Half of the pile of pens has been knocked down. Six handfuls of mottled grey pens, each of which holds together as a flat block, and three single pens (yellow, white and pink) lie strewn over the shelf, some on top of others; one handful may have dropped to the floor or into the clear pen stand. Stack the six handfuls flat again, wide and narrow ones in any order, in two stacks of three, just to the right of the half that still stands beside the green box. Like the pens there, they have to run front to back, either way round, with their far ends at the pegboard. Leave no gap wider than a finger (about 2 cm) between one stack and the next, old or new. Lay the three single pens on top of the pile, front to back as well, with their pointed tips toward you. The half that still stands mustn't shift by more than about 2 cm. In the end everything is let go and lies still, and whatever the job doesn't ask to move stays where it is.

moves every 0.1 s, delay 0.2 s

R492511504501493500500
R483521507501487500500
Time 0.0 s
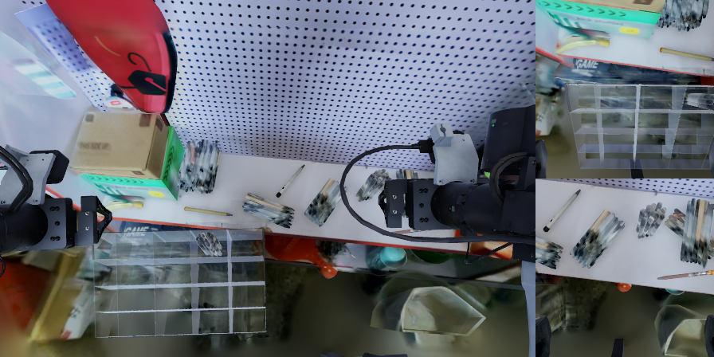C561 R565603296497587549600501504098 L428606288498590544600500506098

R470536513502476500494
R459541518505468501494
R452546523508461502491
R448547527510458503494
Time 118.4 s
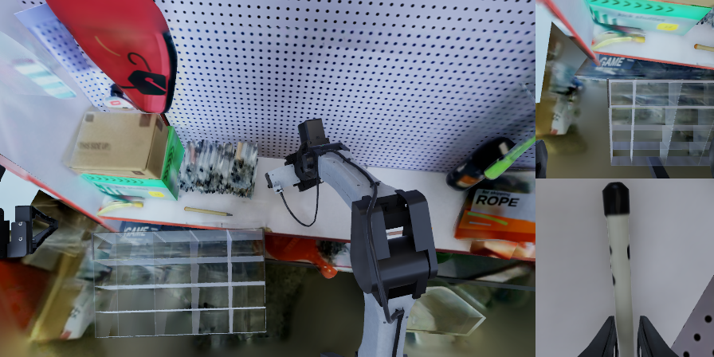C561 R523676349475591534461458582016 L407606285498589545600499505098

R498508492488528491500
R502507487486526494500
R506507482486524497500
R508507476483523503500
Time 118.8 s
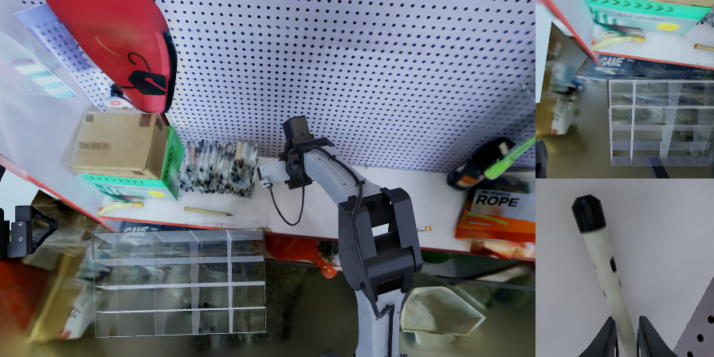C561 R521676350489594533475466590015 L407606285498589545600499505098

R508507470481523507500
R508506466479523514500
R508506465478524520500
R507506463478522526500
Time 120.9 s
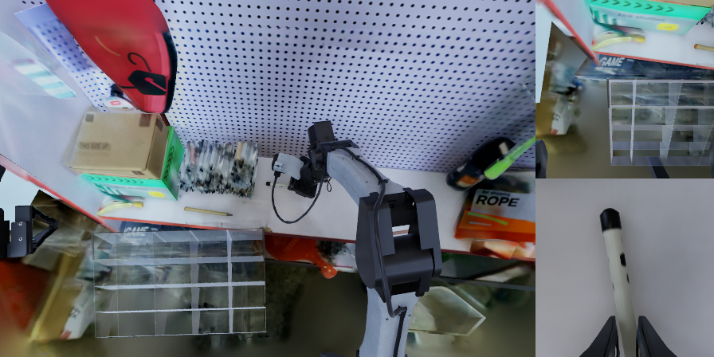C561 R522676340459590516526495596015 L407606285498589545600499505098

R506505487494501497500
R506504488494501497500
R506504488494501497500
R506504488494501497500
R506505488494501497500
R506504488494501497500
R506504488494501497486
R506504488494501497486
R506504491496501497494
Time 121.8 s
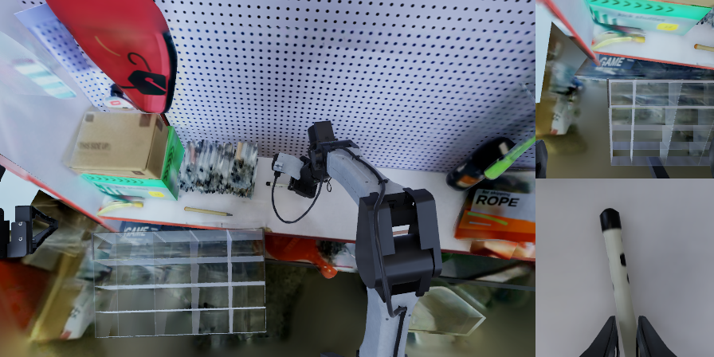C561 R522676339459590515527496596011 L407606285498589545600499505098

R506504491496501497494
R506504491496501497494
R506488491496501497494
R506473491496501497494
R506453492496501497494
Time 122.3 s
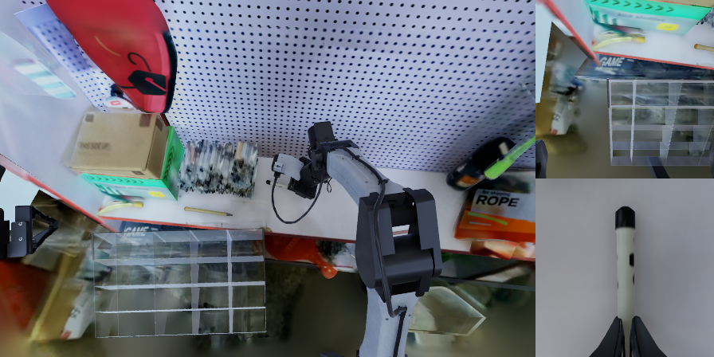C561 R522676339458590514527497596007 L407606285498589545600499505098

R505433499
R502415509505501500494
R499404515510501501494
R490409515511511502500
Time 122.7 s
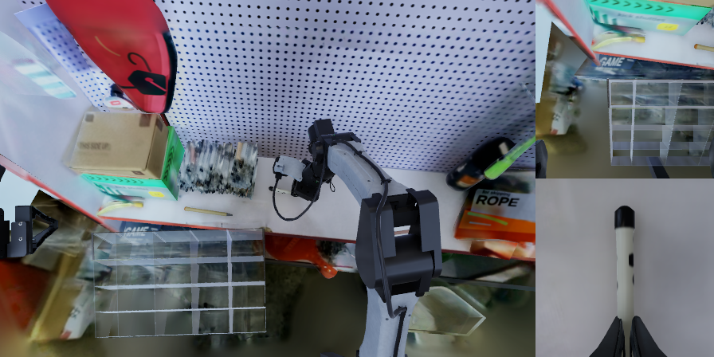C561 R524672333463593502527508596004 L407606285498589545600499505098

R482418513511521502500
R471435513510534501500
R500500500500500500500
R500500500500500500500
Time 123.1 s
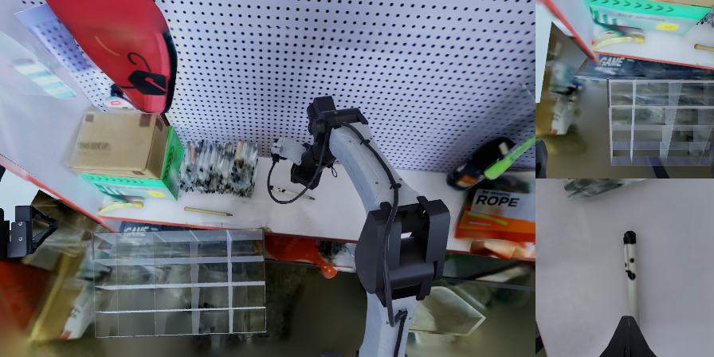C561 R521657334466594504537509593000 L407606285498589545600499505098

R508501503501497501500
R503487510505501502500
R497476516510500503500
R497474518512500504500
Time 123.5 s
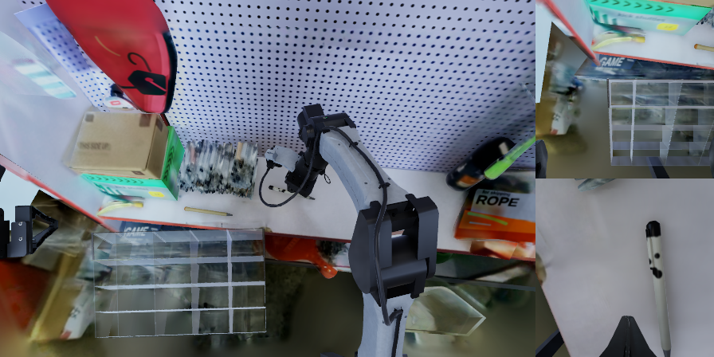C561 R521662329469595496540517590000 L407606285498589545600499505098

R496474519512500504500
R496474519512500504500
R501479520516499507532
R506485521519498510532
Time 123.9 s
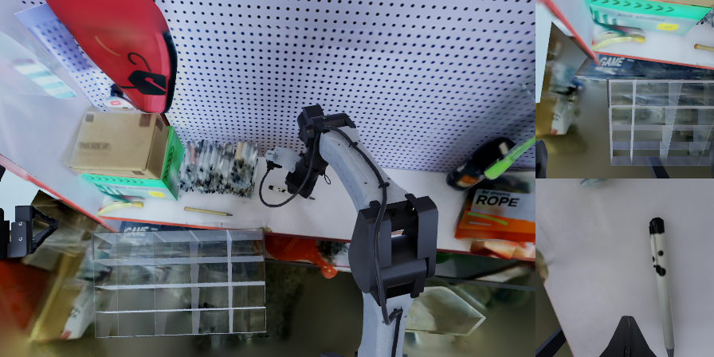C561 R521662329470595495540517590000 L407606285498589545600499505098

R511494517522495514522
R516501518523494517500
R512508521524492518500
R505510524525491518500
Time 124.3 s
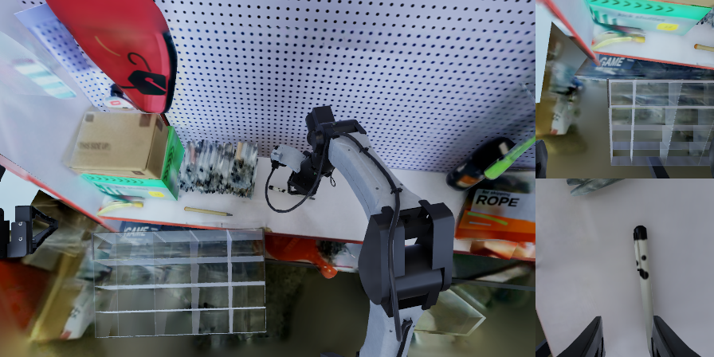C561 R523662331463593506538509592032 L407606285498589545600499505098

R493510524522491514500
R484508522518493510500
R482504520513495507500
R483508515509497505500
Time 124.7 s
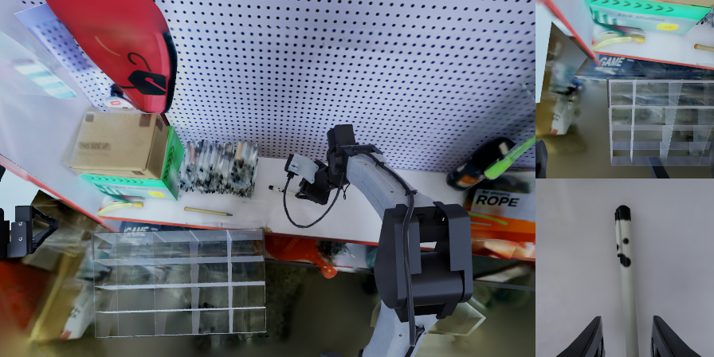C561 R528670333451586516533501594032 L407606285498589545600499505098

R486509507504497504500
R490510503502498503500
R494508501500499503500
R495506500500499503500
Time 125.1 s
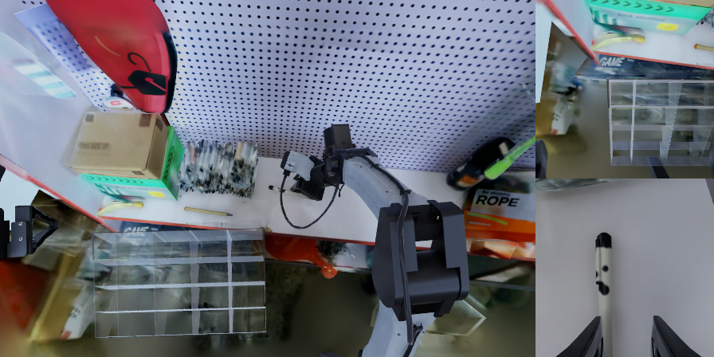C561 R524670338448582523531493595032 L407606285498589545600499505098

R495506499500499503500
R495506499
R496506498
R497504499
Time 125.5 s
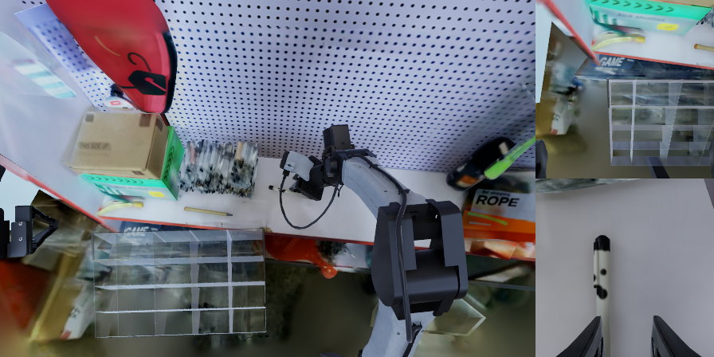C561 R524670338447582523530493595032 L407606285498589545600499505098

R498501500
hold
hold
hold
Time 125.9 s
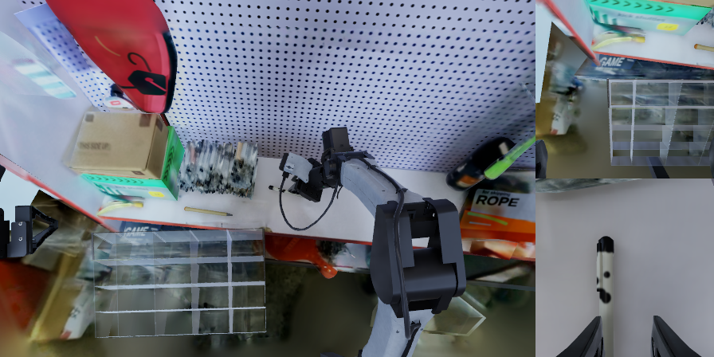C561 R523672338446581523530493595032 L407606285498589545600499505098

hold
R500503496497500498500
R499507493494500497500
R500511490492499496500
R501513490492499496500
R503511495495500496500
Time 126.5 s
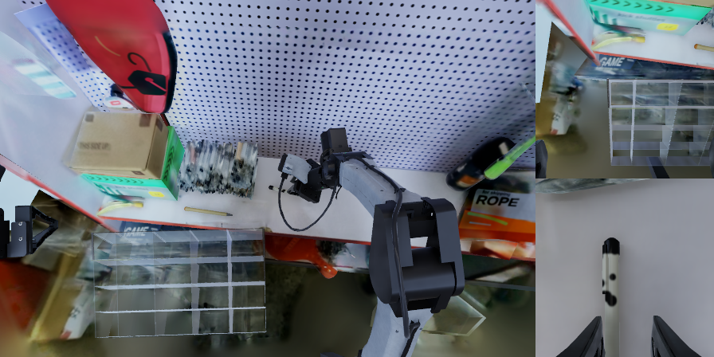C561 R522673337446581520529496596032 L407606285498589545600499505098

R504509499497500496500
R504504501499500496500
R504504501499500496500
R505504501499501496500
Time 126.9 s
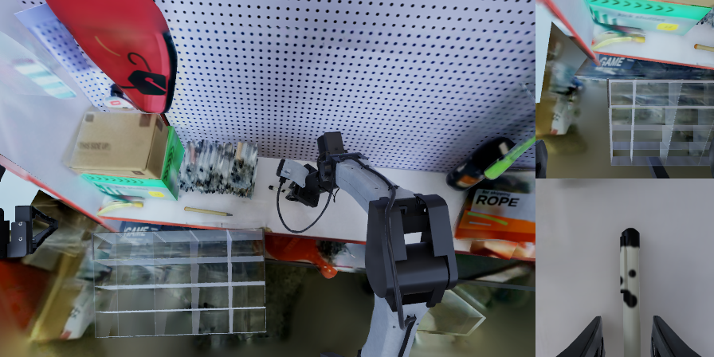C561 R521676334446583515528501596032 L407606285498589545600499505098

R505504501500501496500
R505504501500501496500
R505504501500501496500
R504504501499500497500
R504504500
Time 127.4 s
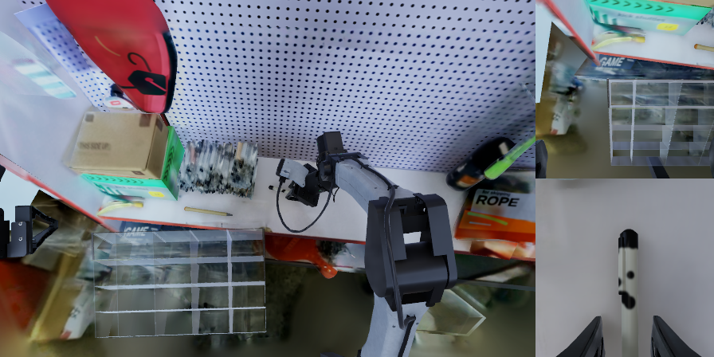C561 R521676335446583515528501596032 L407606285498589545600499505098

R504503500
R503503499
R503503499
R502503498
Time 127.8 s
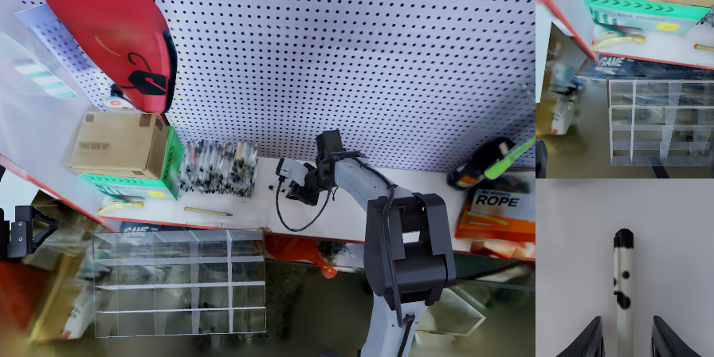C561 R522676335447584515528500596032 L407606285498589545600499505098

R502503498
R501503498
R501503498
R501502498
R501503498
R500503498
R500502498
R500502498
R501502498
R500506498499500499486
R500509498499500499486
R501509498499501499474
R502509499500501499481
R503507499500501498493
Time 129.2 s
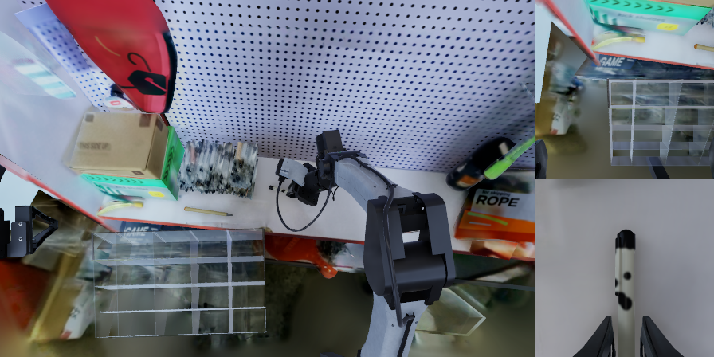C561 R521676335447583515528501596014 L407606285498589545600499505098

R502507499500501498493
R503507498499501498493
R503507499
R503507499
R503507499
R503507499
R503507499
R503507499
R503507499
R503507499
R503507499
R503507499
R503507499
R503507499
R503507499
R503507499500501498514
R503507499500501498510
R502507499499501498508
R502507496
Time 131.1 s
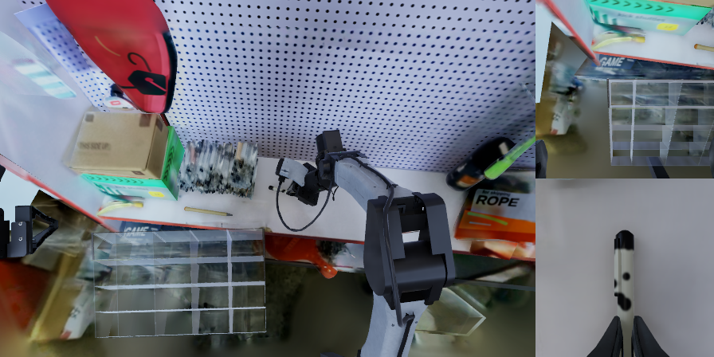C561 R521676336447583515528500596014 L407606285498589545600499505098

R502507496
R503507496
R503507496
R502507496
R502507496
R502507496
R503507496
R502507496
R503507496
R502507496
R502507496
R502507496
R502507496
R503507496
R503507496
R502507496498501499483
R502507496498501499483
R503507497499501498493
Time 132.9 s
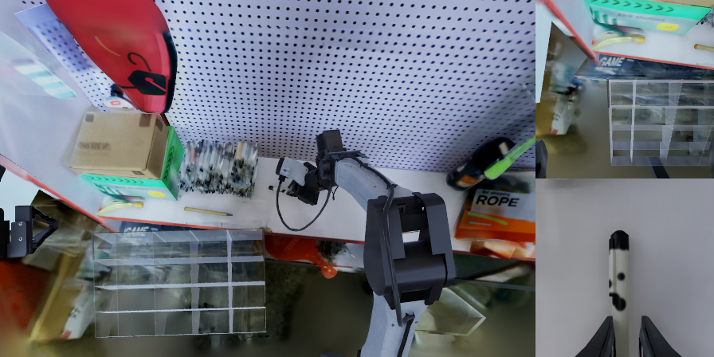C561 R521676336447583516528500596013 L407606285498589545600499505098

R503507498499501498493
R503507498499501498493
R503506498
R503505498
R503503498
R503501498
R503496498
R503491498
R503482498
R503473498
R502460499
R499447501502502500493
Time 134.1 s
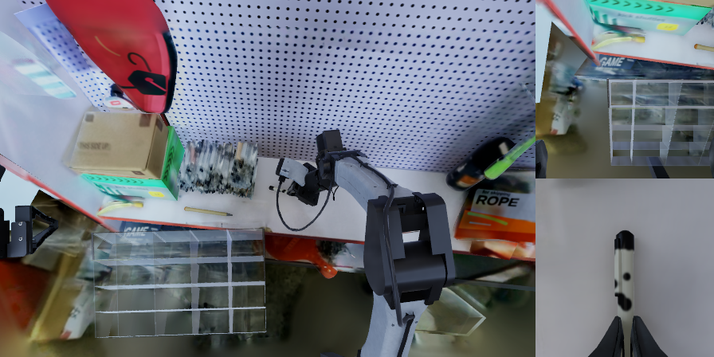C561 R522676335448584514528502596008 L407606285498589545600499505098

R492435506504509502493
R484423512507516503493
R475419518510525504493
R469421521512531505493
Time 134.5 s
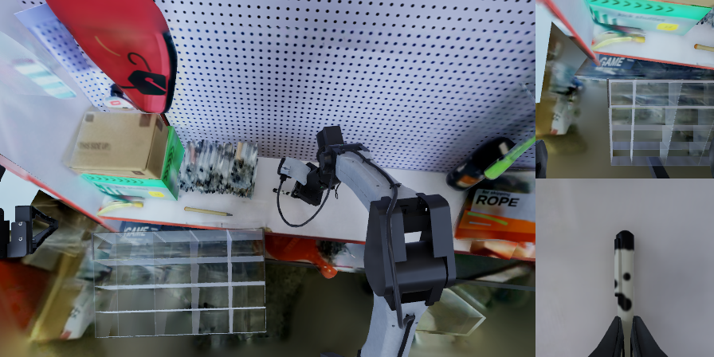C561 R524673332454588509532507594008 L407606285498589545600499505098

R468430523512536506493
R470439523511538506493
R473449523510540506493
R474454523510540507493
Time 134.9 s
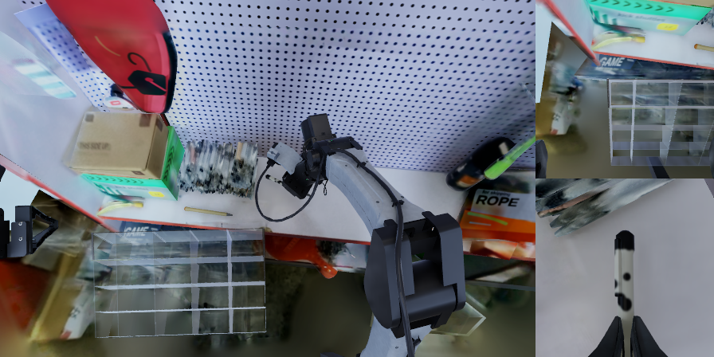C561 R517661334462590522555503583008 L407606285498589545600499505098

R474454523512540507493
R474453525514540508493
R473452526515540508493
R472451529515540508493
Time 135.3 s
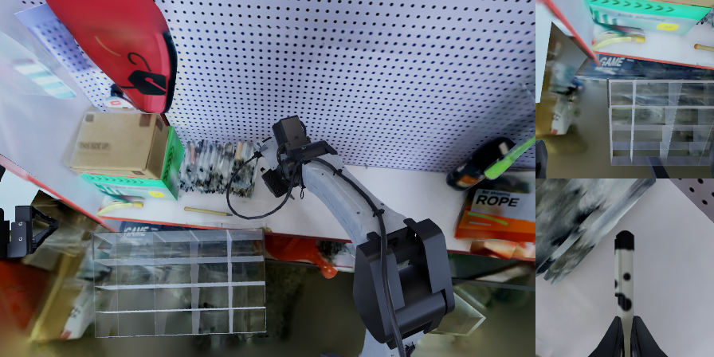C561 R510660335477592533580499560008 L407606285498589545600499505098

R472454530515540508493
R475463526512540508493
R479470520510537508493
R481472517509534507493
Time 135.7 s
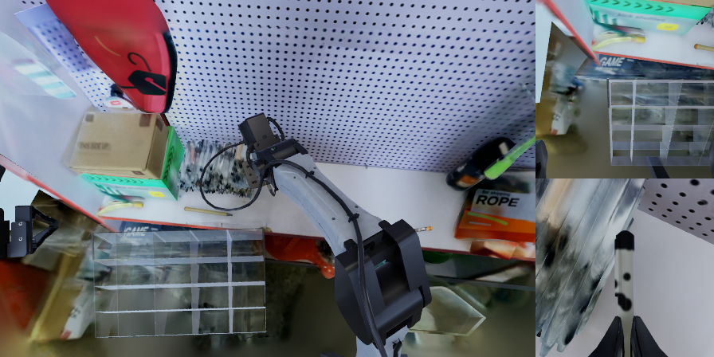C561 R502655340492589545596494529008 L407606285498589545600499505098

R482476517509527508493
R483481518508522507493
R485485517508515507493
R485489517507511507493
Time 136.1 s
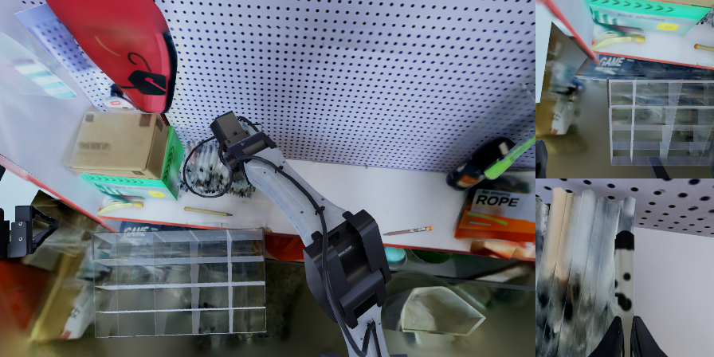C561 R497655345506587548600492501008 L407606285498589545600499505098

R488487511506506507493
R489486507505504507493
R490485504504502507493
R491485504504502507493
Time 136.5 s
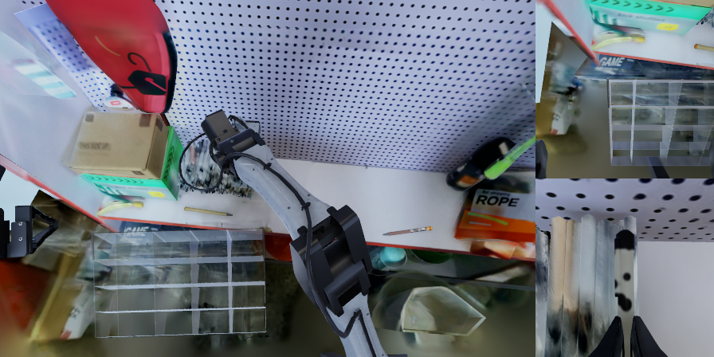C561 R495656348511585551599492491008 L407606285498589545600499505098

R491485504504501507493
R491485504504501507493
R491485504504501507493
R491486504503500506493
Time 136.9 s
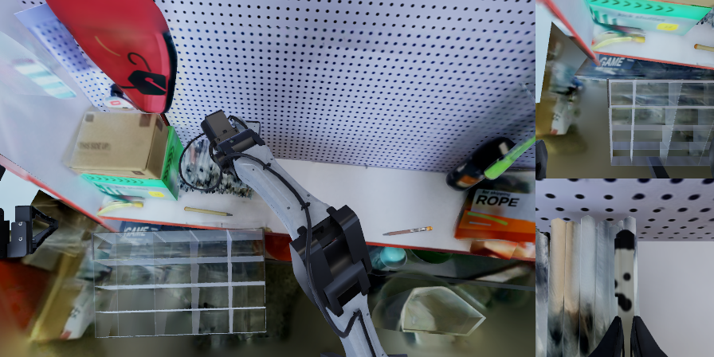C561 R495656348511585551599493490008 L407606285498589545600499505098

R492486504503500506493
R493486504503499505493
R496488504503499503493
R497489504503500502493
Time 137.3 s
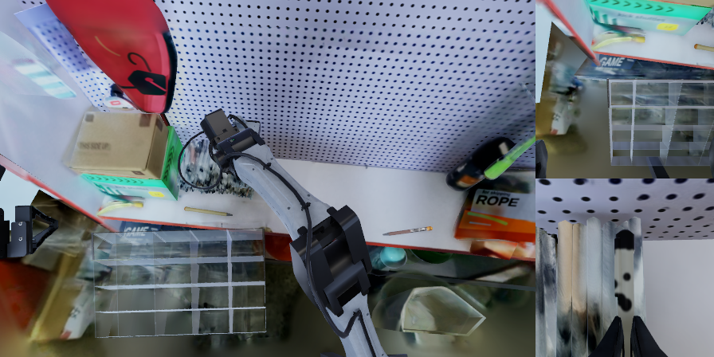C561 R493656348509586551599497489008 L407606285498589545600499505098

R499489503503500501493
R500490503
R501493501
R501494500
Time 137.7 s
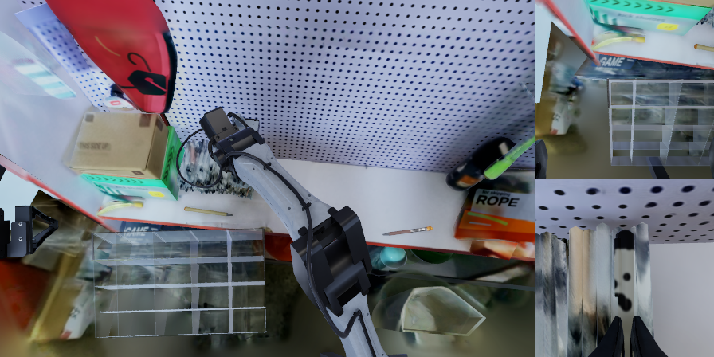C561 R492655349507585552599499489008 L407606285498589545600499505098

R501494500
R501494500
R501494500
R501496500
R501498500
hold
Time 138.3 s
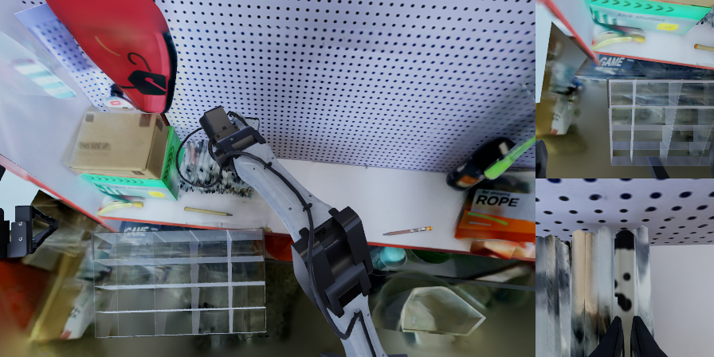C561 R492654349506585552599499489008 L407606285498589545600499505098

hold
hold
R499505500
R498509499
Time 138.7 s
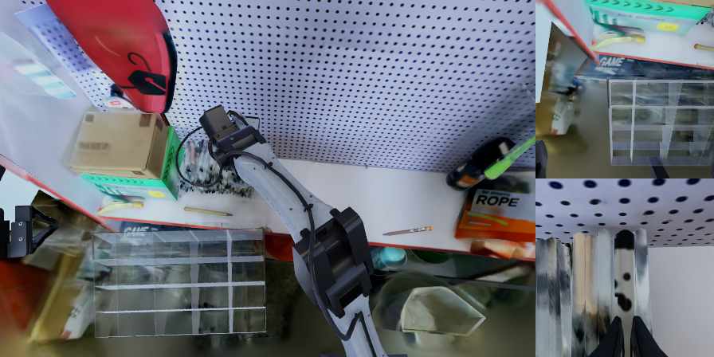C561 R493653349507585553599499489008 L407606285498589545600499505098

R498512499
R498516499
R499519498
R500519497
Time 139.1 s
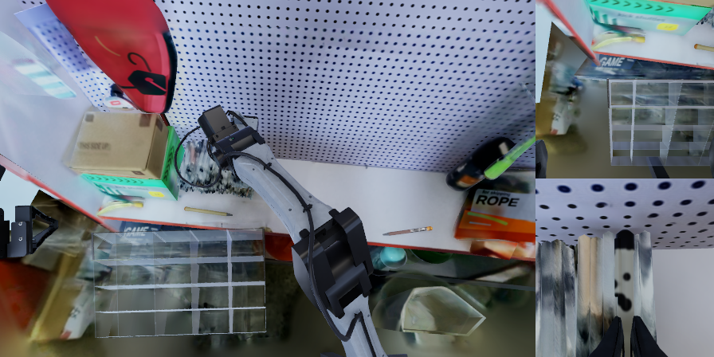C561 R492653350506584554599500489008 L407606285498589545600499505098

R500516497498500499519
R501515497498500499519
R502514497498500499515
R502514497
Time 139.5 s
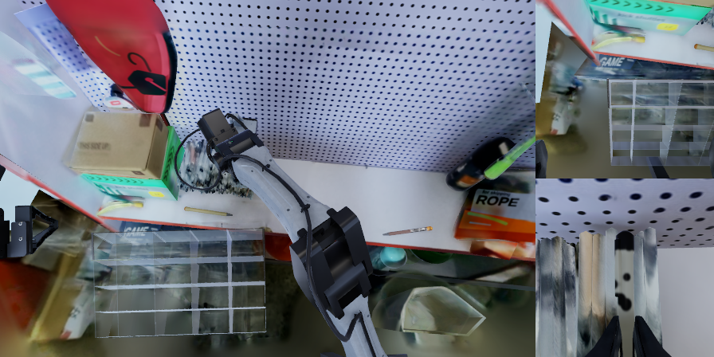C561 R491654350506584555599500489018 L407606285498589545600499505098

R502513497
R502509498
R500495491
R498482483
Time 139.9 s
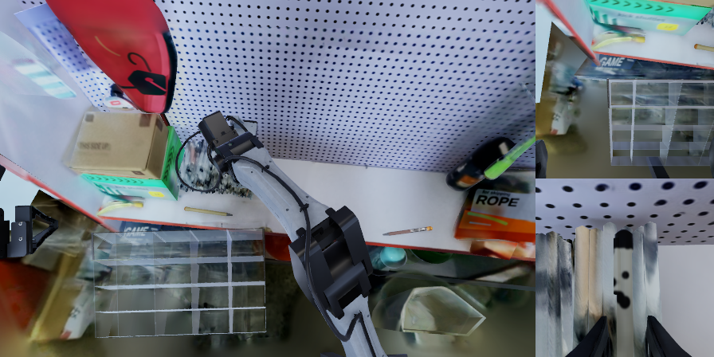C561 R491656349506584554599500489025 L407606285498589545600499505098

R496465474
R495450467
R493457465500490500500
R491469467499479500500
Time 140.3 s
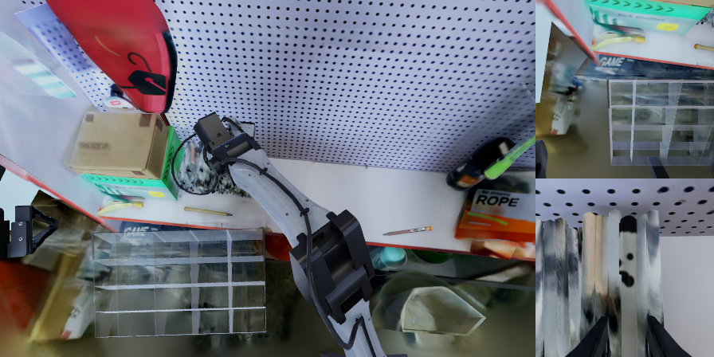C561 R490652345506585553600499491025 L407606285498589545600499505098

R491491470498467500500
R485508476497458500500
R479517480497453501500
R474517483498450502500
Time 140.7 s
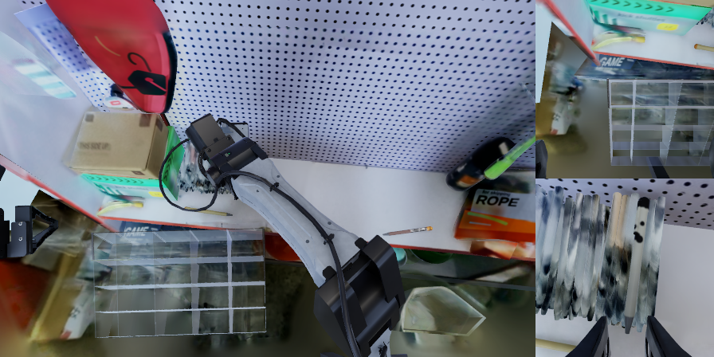C561 R488643334496585553600498509025 L407606285498589545600499505098

R474513484499449504500
R475509484500448505500
R476507482500448505500
R476507480500447505500
